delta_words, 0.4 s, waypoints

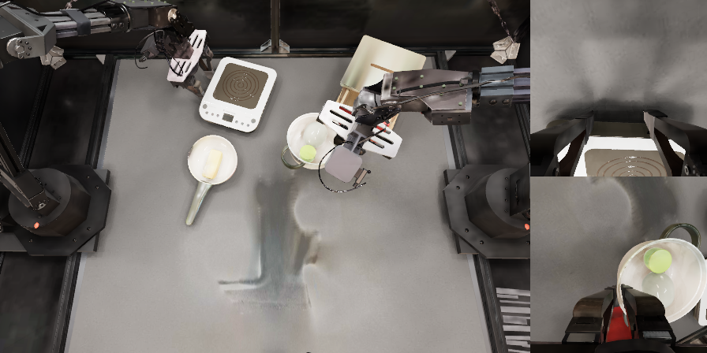R 137 652 302, -15 99 6, -88 -16 44, 4. L -166 744 519, 19 98 -7, 28 1 96, 51. Camera 766, -2 94 35, 100 3 0

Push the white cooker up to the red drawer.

R right 43 down 12 near 28 tipnear 1 cw 6 tipright 2 close 4 L right 47 up 5 tipaway 1 cw 13 tipright 1 open 1
